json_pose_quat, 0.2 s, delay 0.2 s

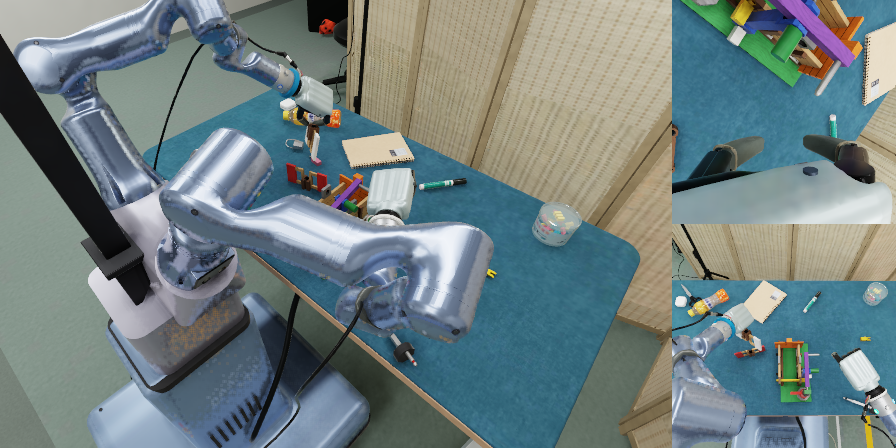R 368 -199 217, 45 28 -85, 64 57 52, 33, tips -6 69 134, -4 125 141, -12 86 85, -30 85 81, -49 91 78. L 498 171 182, 2 39 -92, 78 -58 -23, 6, tips -8 79 131, -6 112 138, 5 86 86, 23 87 81, 41 93 79. Camera -130 -521 780, 49 47 -73, 68 -73 0
{"right": {"position": [0.368, -0.199, 0.217], "rotation": [0.150, 0.405, 0.873, 0.227], "gripper": 0.033, "thumb": [-0.006, 0.069, 0.134], "index": [-0.004, 0.125, 0.141], "middle": [-0.012, 0.086, 0.085], "ring": [-0.030, 0.085, 0.081], "little": [-0.049, 0.091, 0.078]}, "left": {"position": [0.498, 0.171, 0.182], "rotation": [0.175, -0.884, -0.424, -0.095], "gripper": 0.006, "thumb": [-0.008, 0.079, 0.131], "index": [-0.006, 0.112, 0.138], "middle": [0.005, 0.086, 0.086], "ring": [0.023, 0.087, 0.081], "little": [0.041, 0.093, 0.079]}}

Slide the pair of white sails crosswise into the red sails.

{"right": {"position": [0.371, -0.243, 0.205], "rotation": [0.081, 0.469, 0.841, 0.258], "gripper": 0.039, "index": [-0.004, 0.124, 0.141]}, "left": {"position": [0.505, 0.166, 0.173], "rotation": [0.143, -0.916, -0.347, -0.146], "gripper": 0.000}}
